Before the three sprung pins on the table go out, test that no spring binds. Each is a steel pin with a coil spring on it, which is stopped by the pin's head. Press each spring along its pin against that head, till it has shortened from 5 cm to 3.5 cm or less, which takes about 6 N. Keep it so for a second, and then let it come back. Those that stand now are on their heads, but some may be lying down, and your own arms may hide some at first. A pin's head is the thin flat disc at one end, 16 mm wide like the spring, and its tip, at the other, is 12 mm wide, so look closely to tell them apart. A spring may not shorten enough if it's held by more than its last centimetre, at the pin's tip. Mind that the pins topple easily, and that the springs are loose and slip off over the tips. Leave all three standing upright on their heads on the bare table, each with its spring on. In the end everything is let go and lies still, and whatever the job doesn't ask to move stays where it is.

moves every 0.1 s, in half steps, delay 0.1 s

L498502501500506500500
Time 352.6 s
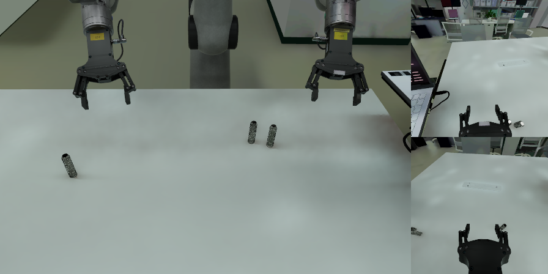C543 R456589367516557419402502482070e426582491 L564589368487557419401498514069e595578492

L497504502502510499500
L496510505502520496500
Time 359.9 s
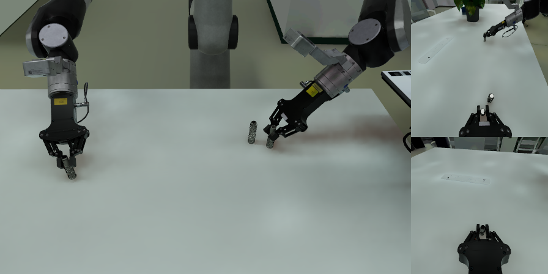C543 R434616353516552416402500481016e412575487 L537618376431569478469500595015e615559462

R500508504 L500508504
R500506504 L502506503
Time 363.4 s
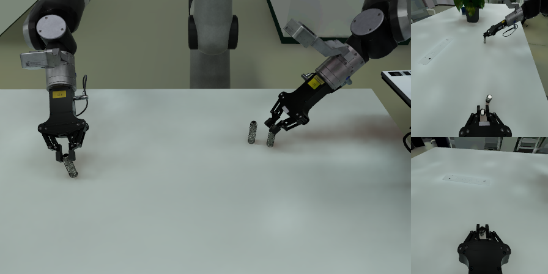C543 R435613354516553417402500481016e411575487 L537614377432570478469500595016e616558462

hold
hold
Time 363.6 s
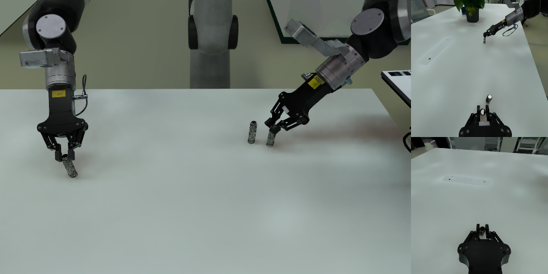C543 R434612354516553417402500481016e411574487 L537614377432570478469500595016e616558462

hold
R500500500500500500514 L500500500500500500514
R500500500500500500512 L500500500500500500512
R500500500500500500510 L500500500500500500510
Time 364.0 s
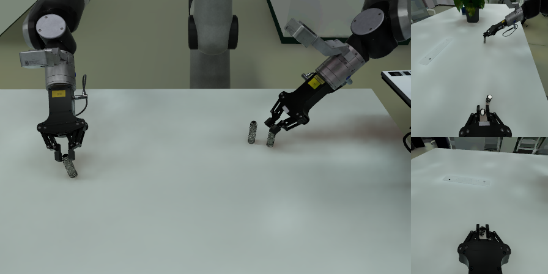C543 R434612354516553417402500481017e411574487 L537614377432570478469500595016e616558462

hold
hold
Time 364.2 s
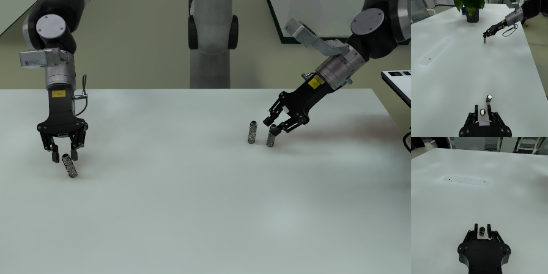C543 R434612354516553417402500481026e411574487 L537614377432570478469500595026e616558462

hold
hold
R500498504500500500528 L503498501500500500529
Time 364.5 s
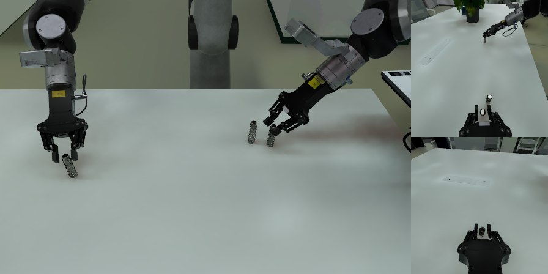C543 R434612354516553417402500481026e411574487 L537614377432570478469500595026e616558462

R498494508500500500528 L507496500500500500529
R497486523500500500519 L518488506500500500519
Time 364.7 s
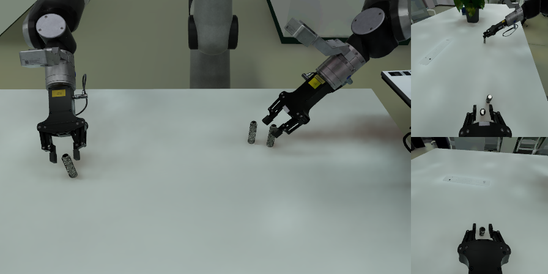C543 R435612354516553417402500481035e411574488 L537614377432570478469500595036e616558462

R499478536500498500505 L527480509
R522472543502490499500 L535468511
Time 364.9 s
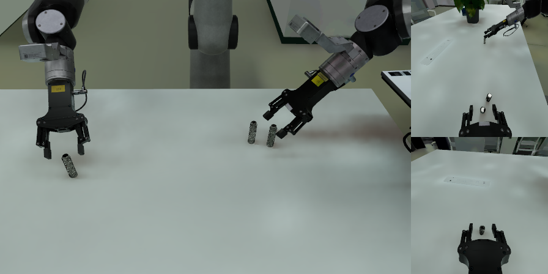C543 R434609356516552416402500481054e410574490 L539612377432569478469500595055e618556463

R542468542503484501500 L536456513
R559472535501482502500 L531456509
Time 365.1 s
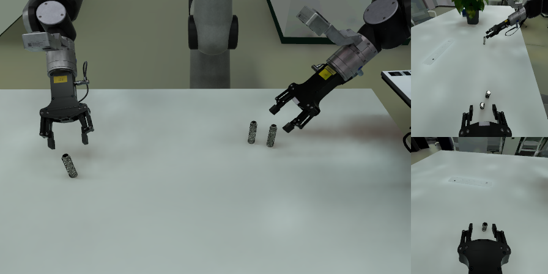C543 R436607359518552417402500479054e409573493 L542609378431569478469500595055e620555465

R568480527500484500500 L523462507
R567486522500484500500 L518468506
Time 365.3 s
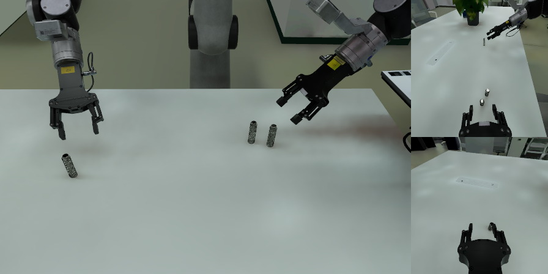C543 R443603363524552418404500472055e407571494 L545603379431569478469500595055e623551466

R566490520501484502500 L512476504
R572492522501484502500 L509486504
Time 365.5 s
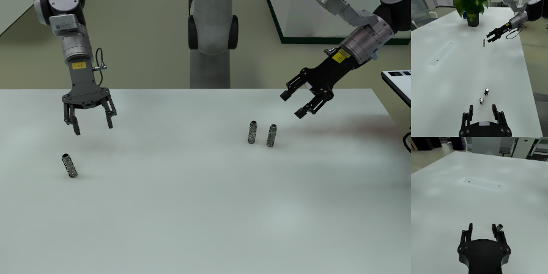C543 R448602365528552419405500468055e407571494 L547601380431569478469500595055e624550467

R570490518500486500500 L507490503
R568492519500488500500 L505496501
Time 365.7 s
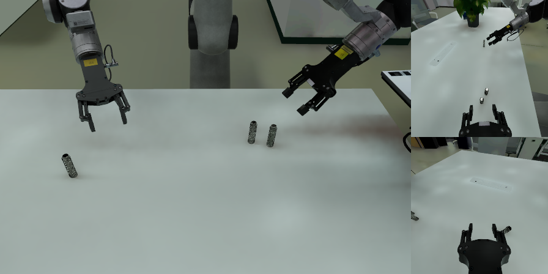C543 R455601367532553421407500462055e407571494 L548599380432569478469500595055e624549467

R573494519500488500500
R571494520500488500500
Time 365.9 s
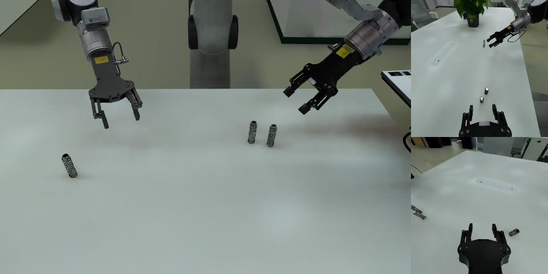C543 R463600369536553423409500458055e408572493 L548599380432570478469500595055e625549467

R570496518500488500500
R573498519500488500500
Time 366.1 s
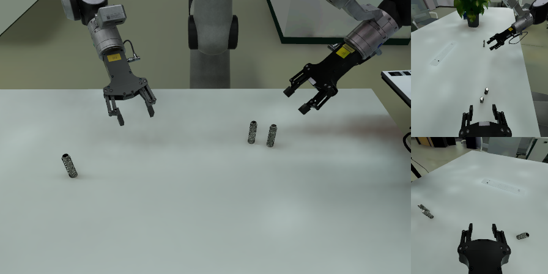C543 R470600371539553425411499454055e409573492 L548599380432570478469500595055e625549467

R570498518499488498500
R571498520499488498500
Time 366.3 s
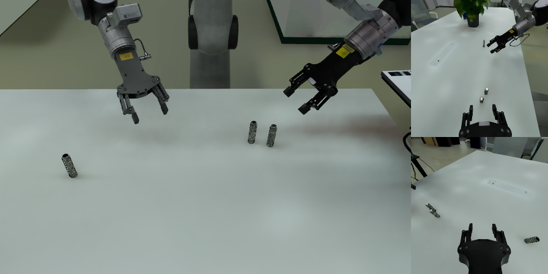C543 R477600373542553426413500450055e410574491 L548599380432570478469500595055e625549467

R574500521500488500500
R573500519502488499500
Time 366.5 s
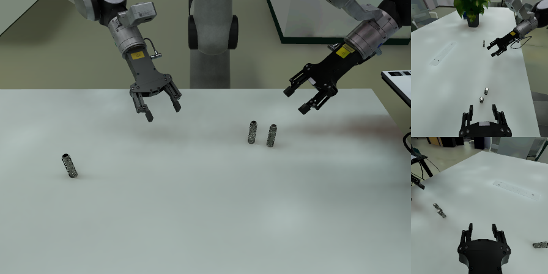C543 R483600375545553428415500447055e412575490 L548599380432570478469500595055e625549467

R571502517500486500500
R573504519500486500500
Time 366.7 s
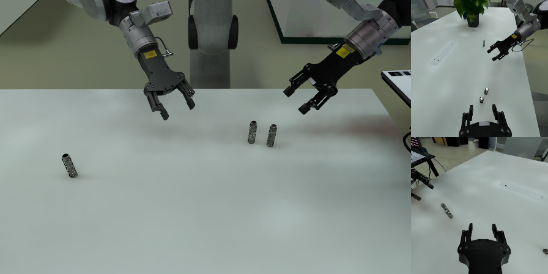C543 R490600377548553430418500443055e414576488 L548599380432570478469500595055e625549467

R571506520500488500500
R571506520499488498500
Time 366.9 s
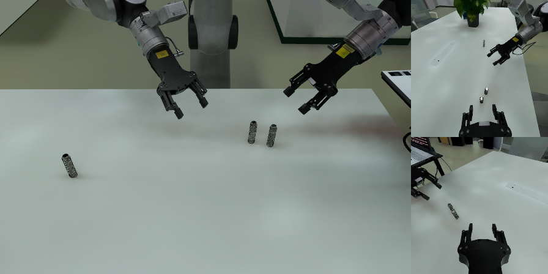C543 R496601378550553432420500440055e415577486 L548599380432570478469500595055e625549467

R573510519500486500500
R570510518500486500500
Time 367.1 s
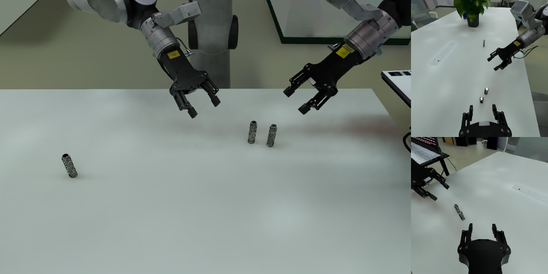C543 R502602380553553434422500437055e417578485 L548599380432570478469500595055e625549467

R562510516500486500500
R551510514502488499500
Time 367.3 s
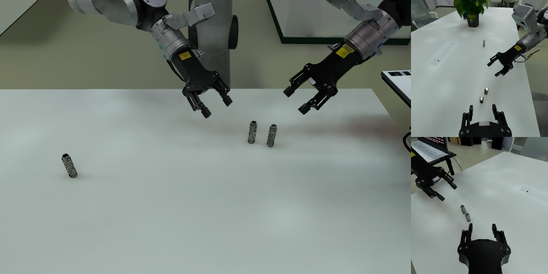C543 R511603383557553437426500433055e419579482 L548599380432570478469500595055e625549467

R541508510499490498500
R533506508499492498500
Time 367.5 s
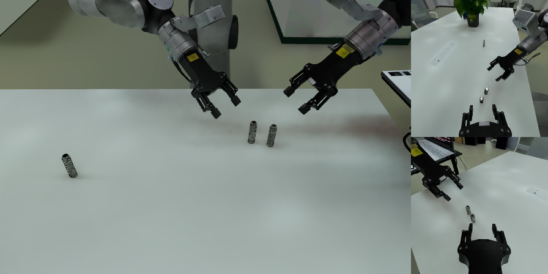C543 R514604384559553439428500430055e420580481 L548599380432570478469500595055e625549467

R526506508
R522502505500496500500
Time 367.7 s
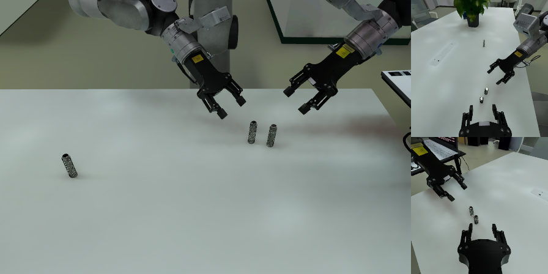C543 R518605385561553441430500428055e421580479 L548599380432570478469500595055e625549467

R519502505
R516504504500496500500
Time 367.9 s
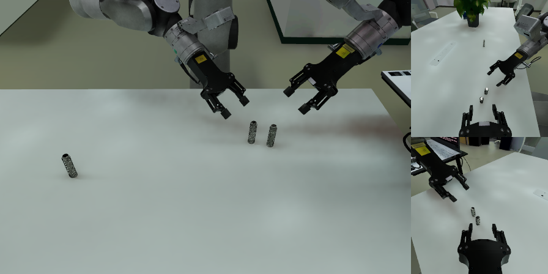C543 R520605385562553442431500427055e422581479 L548599380432570478469500595055e625549467

R515504505500494500500
R516504504
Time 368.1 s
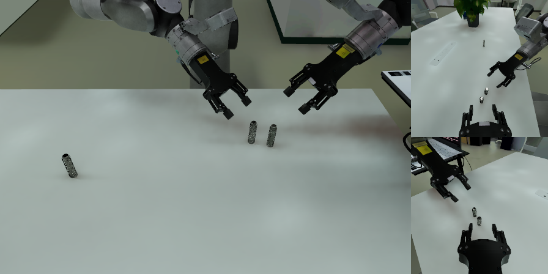C543 R521606386563553443432501426055e423581478 L548599380432570478469500595055e625549467

R514504503498496501500
R511502503
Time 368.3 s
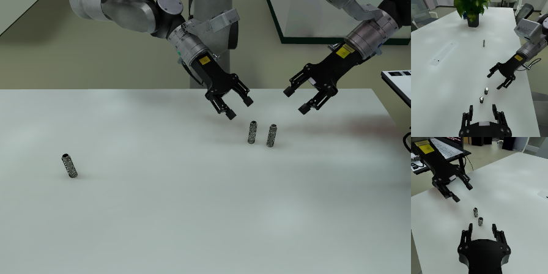C543 R522606386563553443433500425055e423581478 L548599380432570478469500595055e625549467

R505500501
R504498502
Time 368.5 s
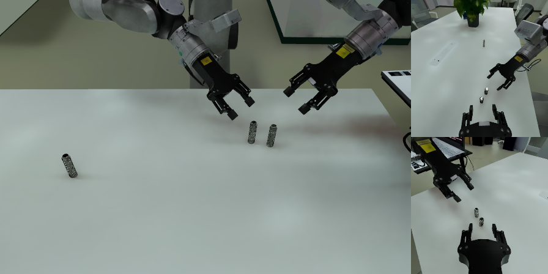C543 R523607386564553444434500425055e423581477 L548599380432570478469500595055e625549467

R504498502
hold
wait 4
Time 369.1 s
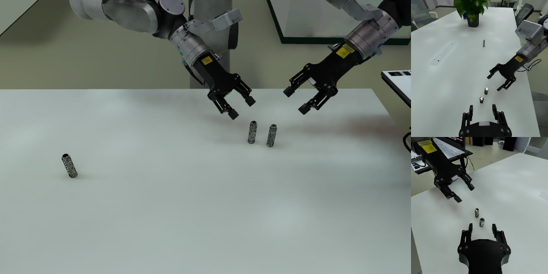C543 R523606386564553444434500425055e423581477 L548599380432570478469500595055e625549467

hold
R509508492500500500481
R517516482500500500481
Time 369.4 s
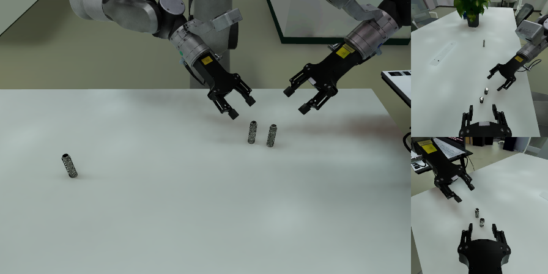C543 R523607386564553444434500425052e424581477 L548599380432570478469500595055e625549467

R514512484500500500487
R513510487
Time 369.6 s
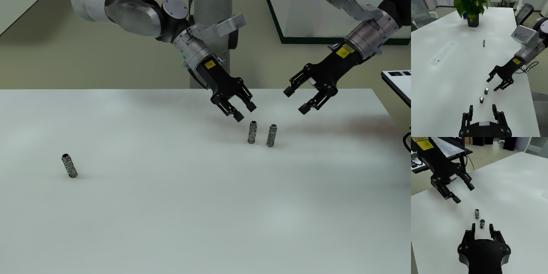C543 R525608385564553444434500425038e425581476 L548599380432570478469500595055e625549467

R515510486
R515510486
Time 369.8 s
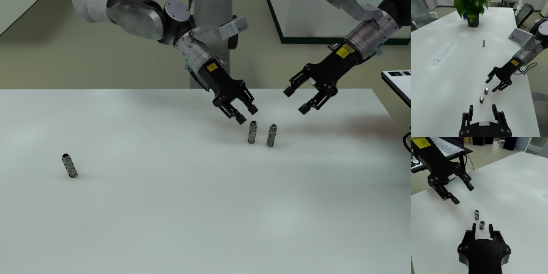C543 R526609384564553444434500425036e426582475 L548599380432570478469500595055e625549467

R512508488
R510508489
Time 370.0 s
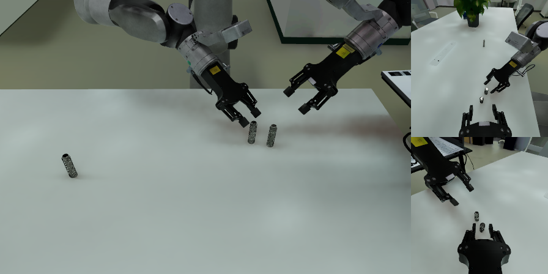C543 R527610382564553444434500425036e428582474 L548599380432570478469500595055e625549467

R510508489
R506504491
